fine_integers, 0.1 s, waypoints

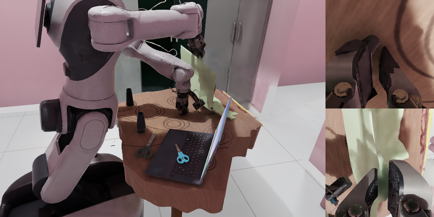R 555 71 307, 34 13 -93, 93 -17 32, 8. L 417 -2 11, 0 0 -100, -90 -44 0, 0. Camera -182 -1026 754, 37 78 -51, 90 -43 0
55457,7059,30732,22488,19400,5275,836,41739,-208,1080,26595,-16683,-28,16

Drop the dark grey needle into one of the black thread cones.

55399,7047,30712,22499,19400,5274,0,41612,-269,1208,26595,-16683,-55,0
